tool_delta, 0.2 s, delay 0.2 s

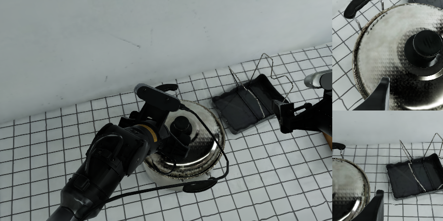R 258 491 340, -19 59 79, 97 -1 24, 100. L -2 586 323, 30 78 55, 88 0 -48, 79. Camera 834, 0 84 54, 100 0 0

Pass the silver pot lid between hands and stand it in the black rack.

L503512509499499502499
